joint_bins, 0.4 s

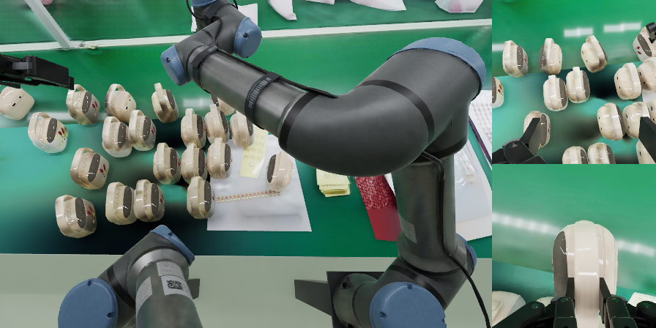R joints -48 -131 -67 -73 90 24, 646 98 109, 0 0 -100, 30 -95 0, 22. L joints -46 -53 -110 -85 71 40, 370 354 430, 48 0 -87, -2 -100 -1, 88. Camera 72 3 762, 41 1 -91, 1 -100 0

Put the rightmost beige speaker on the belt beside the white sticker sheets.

128 128 130 126 128 128 0 128 128 128 128 128 128 255
